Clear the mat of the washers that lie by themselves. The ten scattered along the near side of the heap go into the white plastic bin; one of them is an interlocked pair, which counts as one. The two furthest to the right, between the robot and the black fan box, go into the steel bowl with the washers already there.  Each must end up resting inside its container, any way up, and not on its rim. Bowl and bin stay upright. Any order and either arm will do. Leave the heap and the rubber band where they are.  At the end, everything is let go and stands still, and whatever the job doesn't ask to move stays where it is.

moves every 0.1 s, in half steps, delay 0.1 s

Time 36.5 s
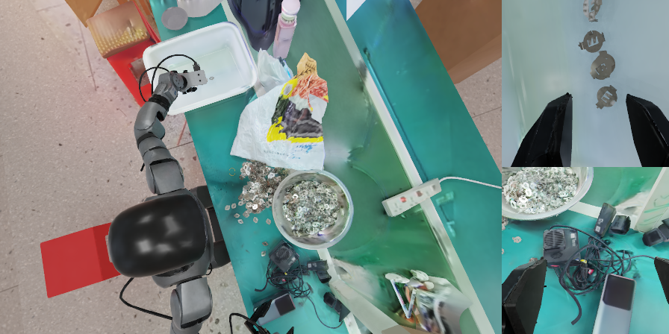C580 R522672183561559552565501424080e459666164 L447716378523584548519545413036e429661310

L579426505492524506495
L600416493488528504500
L615416475486534503500
L620420462486536503500
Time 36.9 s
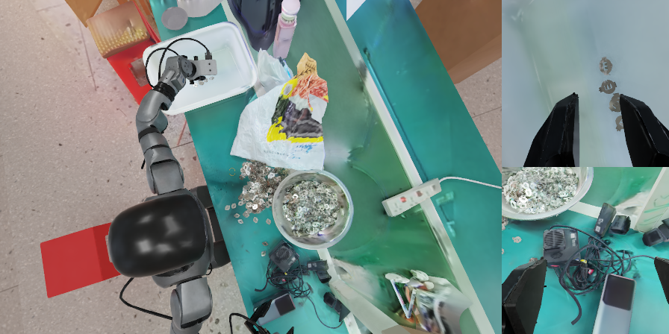C580 R522672183561559552565501424080e459666164 L461701379527587542504542410028e434654314

L620436437485538501500
L619444422483540500500
L615464399479544499500
L611474387479548499500
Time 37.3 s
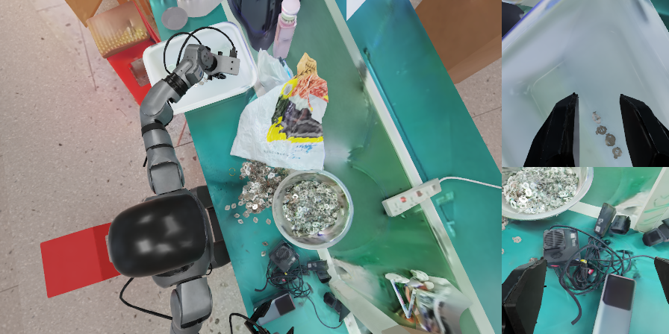C580 R522672183561559552565501424080e459666164 L484689369535590527481535408028e440647317

L594490368478550503500
L586492361480552503500
L572494352482554504500
L561494348483554505500
